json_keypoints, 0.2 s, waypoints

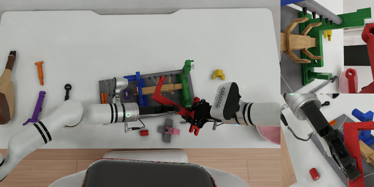R 233 -143 147, 12 60 -79, 91 -39 -16, 24. L 246 -98 155, 9 -92 -39, -1 -40 92, 12. Camera 145 3 861, 22 1 -98, -2 -100 -2
{"right": {"points": [218.8, -215.2, 242.0, 213.3, -134.2, 150.9, 253.1, -151.3, 143.9]}, "left": {"points": [235.0, 12.1, 202.2, 245.5, -104.1, 169.7, 245.8, -91.4, 140.4]}}

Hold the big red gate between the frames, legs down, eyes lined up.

{"right": {"points": [219.0, -215.4, 241.9, 207.4, -131.8, 152.0, 258.9, -153.7, 142.9]}, "left": {"points": [235.1, 12.3, 202.2, 245.6, -101.6, 164.3, 245.6, -93.7, 145.9]}}
